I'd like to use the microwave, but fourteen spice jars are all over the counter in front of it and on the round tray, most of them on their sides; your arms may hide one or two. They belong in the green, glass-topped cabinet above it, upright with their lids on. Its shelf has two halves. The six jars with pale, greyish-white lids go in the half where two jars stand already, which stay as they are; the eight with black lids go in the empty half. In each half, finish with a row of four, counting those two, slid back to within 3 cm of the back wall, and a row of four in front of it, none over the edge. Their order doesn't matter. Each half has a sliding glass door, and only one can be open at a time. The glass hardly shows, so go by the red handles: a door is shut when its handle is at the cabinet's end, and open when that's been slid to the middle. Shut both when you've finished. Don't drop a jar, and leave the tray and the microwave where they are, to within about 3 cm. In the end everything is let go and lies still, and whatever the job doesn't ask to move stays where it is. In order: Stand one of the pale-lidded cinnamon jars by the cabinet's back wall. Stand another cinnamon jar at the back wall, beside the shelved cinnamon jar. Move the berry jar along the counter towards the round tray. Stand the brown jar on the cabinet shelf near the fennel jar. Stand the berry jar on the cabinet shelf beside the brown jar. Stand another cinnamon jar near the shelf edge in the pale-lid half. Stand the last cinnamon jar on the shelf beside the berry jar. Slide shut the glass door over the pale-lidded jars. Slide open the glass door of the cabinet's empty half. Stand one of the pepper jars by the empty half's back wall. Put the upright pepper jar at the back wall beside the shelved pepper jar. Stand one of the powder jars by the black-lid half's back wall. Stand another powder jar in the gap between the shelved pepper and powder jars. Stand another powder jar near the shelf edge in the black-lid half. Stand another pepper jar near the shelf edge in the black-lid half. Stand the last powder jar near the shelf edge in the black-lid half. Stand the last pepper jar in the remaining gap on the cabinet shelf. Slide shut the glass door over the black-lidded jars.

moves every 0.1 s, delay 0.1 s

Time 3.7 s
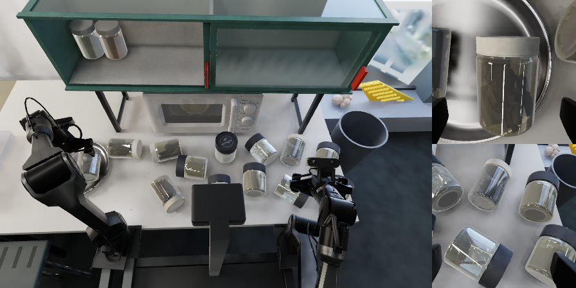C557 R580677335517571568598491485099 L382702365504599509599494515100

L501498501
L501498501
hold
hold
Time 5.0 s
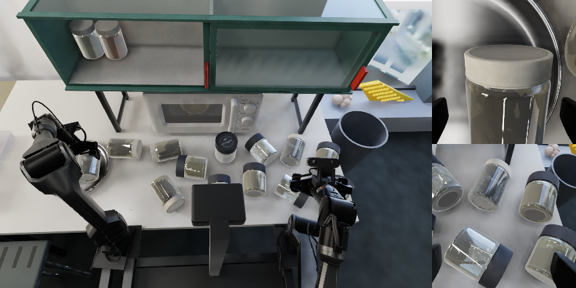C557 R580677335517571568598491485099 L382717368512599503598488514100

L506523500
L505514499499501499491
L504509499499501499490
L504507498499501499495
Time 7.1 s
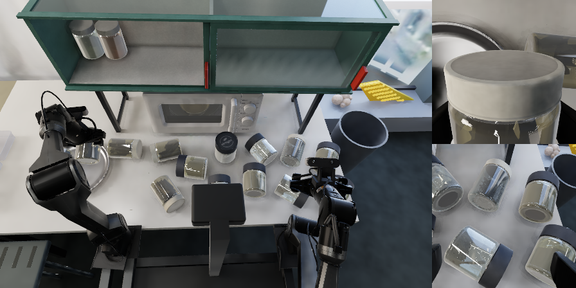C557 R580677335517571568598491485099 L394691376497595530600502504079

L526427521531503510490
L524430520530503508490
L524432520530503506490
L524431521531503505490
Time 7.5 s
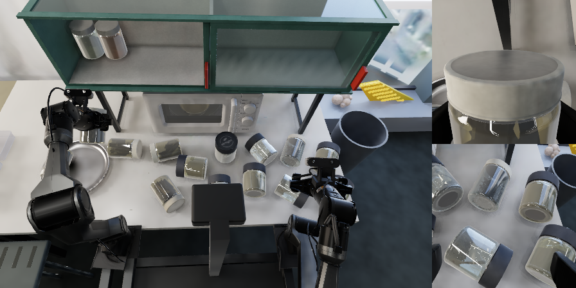C557 R580677335517571568598491485099 L404671384491581557599510500079

L523434521530503504490
L522436520529503502490
L512453513520501502490
L504466507513500501490
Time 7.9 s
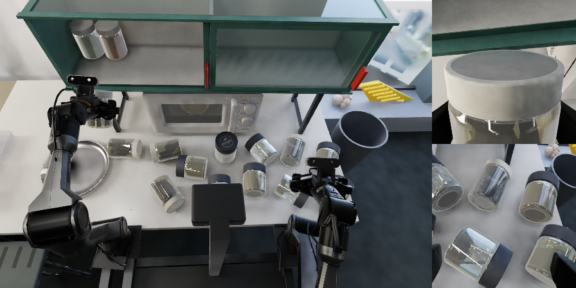C557 R580677335517571568598491485099 L412658391493564576599513499079

L499476502508499501490
L497479500507499501490
L497479500507499501490
L497479500507499501490
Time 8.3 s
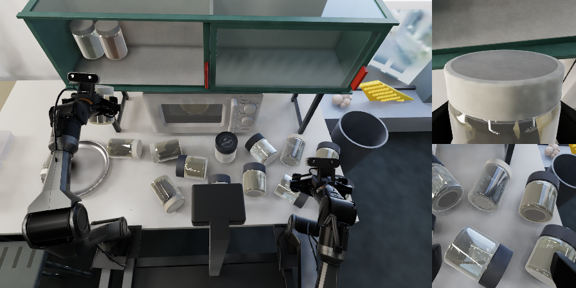C557 R580677335517571568598491485099 L412656391493563577599513499079

L497482500506499501490
L498488500504499501490
L498495500
hold
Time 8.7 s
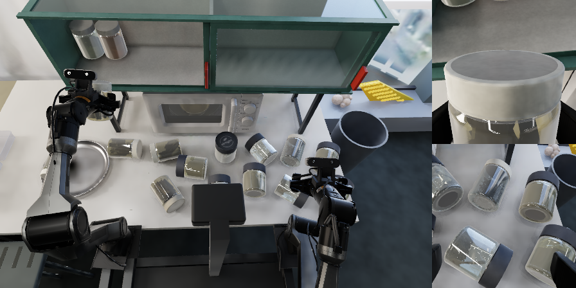C557 R580677335517571568598491485099 L412652391492559581599514500079

hold
hold
L508487507506502500490
L515474513512503500490
L524461522519505498490
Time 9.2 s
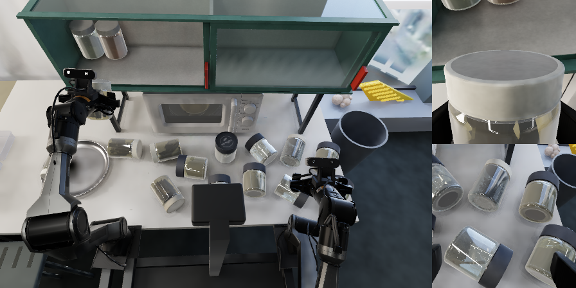C557 R580677335517571568598491485099 L413649393492555583599514500079

L530455527523506497490
L534457535524507496490
L537464542523507494490
L540479554521507492490
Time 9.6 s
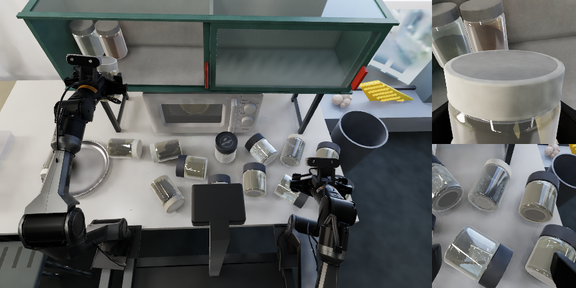C557 R580677335517571568598491485099 L423633403500529596599511497079

L542489562520507491490
L542500568518507491490
L541507570516507491490
L533511568512505494490
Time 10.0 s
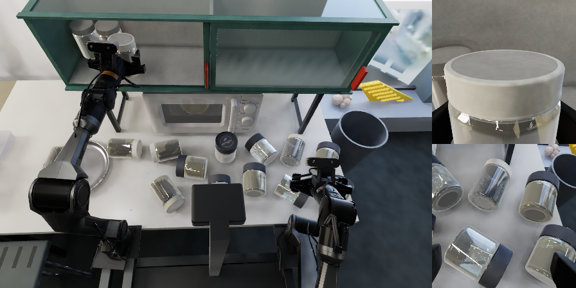C557 R580677335517571568598491485099 L435632426509508599599504491079

L527513565508504495490
L518510555504502497490
L513508546
L509509533
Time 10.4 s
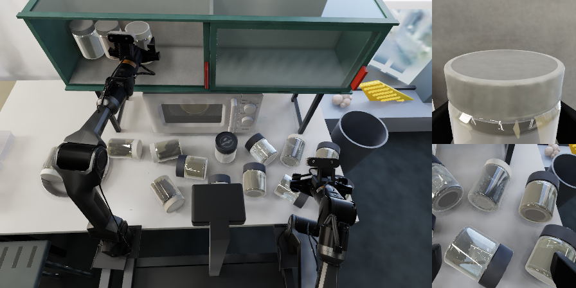C557 R580677335517571568598491485099 L441635446511500599599501489079

L507512525
L506516516
L505517510
L504514505498501500506
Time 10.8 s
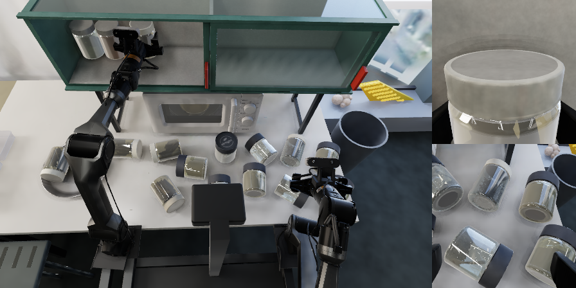C557 R580677335517571568598491485099 L442638452511500599599501489079

L504509503
L503506502
L503507502
L503507502
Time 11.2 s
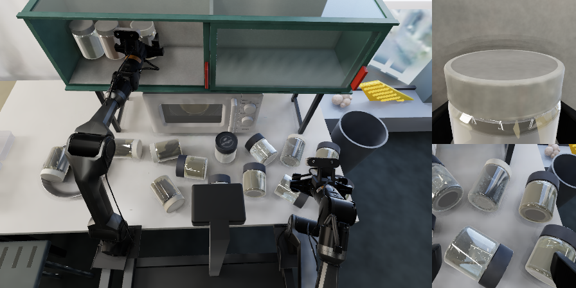C557 R580677335517571568598491485099 L442638452512499599599500488079

L503507502499500501514
L503507502
L502506501499500501515
L502507501498500500508
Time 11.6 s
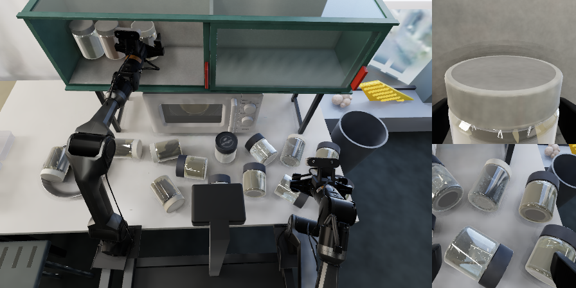C557 R580677335517571568598491485099 L443638452512498599599501488095

L501507501
L500506501
L500505501
L500504500
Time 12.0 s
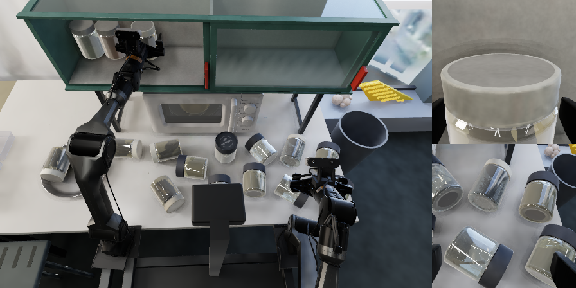C557 R580677335517571568598491485099 L443638452512499599599501488098

L500503500
L500503500
L500503500
hold
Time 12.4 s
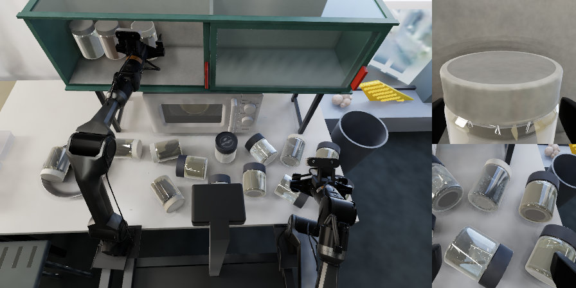C557 R580677335517571568598491485099 L443639452512500599599500488098

hold
hold
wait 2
L498499486
L496497473
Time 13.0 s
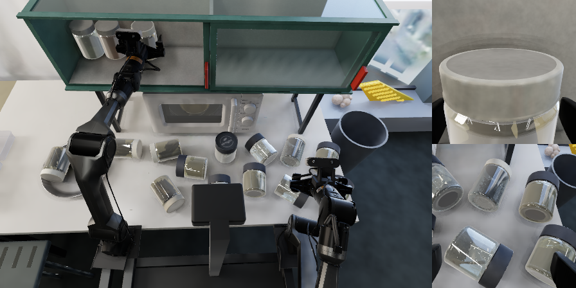C557 R580677335517571568598491485099 L443641452512502599599500488098

L494494452499500498500
L493486437499501497500
L495488426492501492500
L497495423484501487500
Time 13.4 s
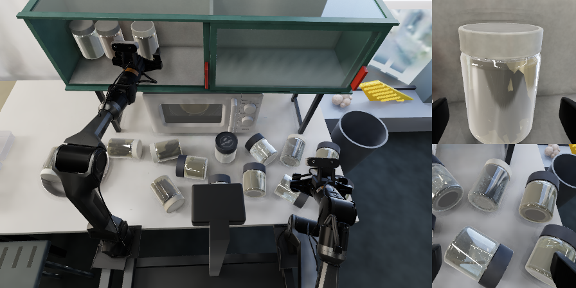C557 R580677335517571568598491485099 L441642433512508599599497488098

L500507428478500484500
L501515435476498481500
L501519448478496481500
L500520458480494482500
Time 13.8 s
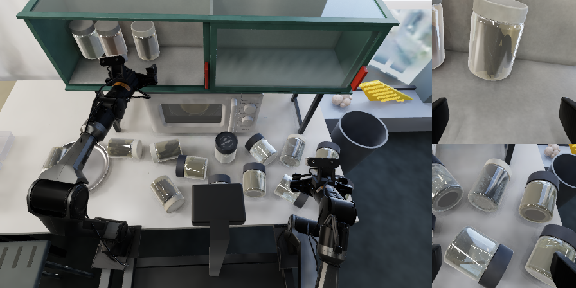C557 R580677335517571568598491485099 L443646411515530594596475493098

L500520467482493483500
L500521471482492481500
L500522475483491481500
L501523478483491481500
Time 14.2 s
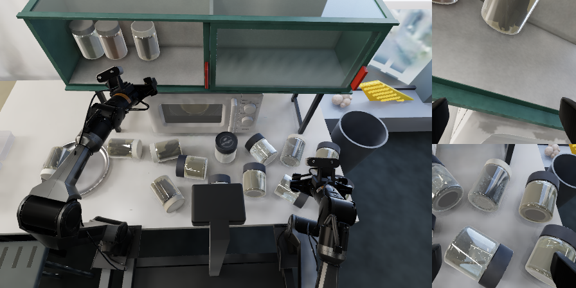C557 R580677335517571568598491485099 L443654401515547587589456509098

L502526480481489479500
L503528480480487478500
L504530481479485477500
L504532482478484477500
